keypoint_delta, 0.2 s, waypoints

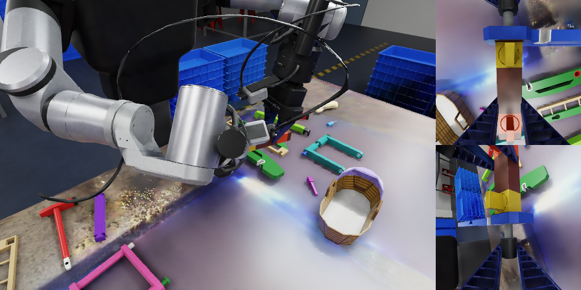R 12 385 490, 21 62 75, 27 70 -66, 24. L 132 383 543, -24 97 -10, -40 0 92, 32. Camera 550, 0 60 80, 100 0 0

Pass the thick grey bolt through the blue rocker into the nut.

R506500502506517485494483516 L500500500512500471487500529
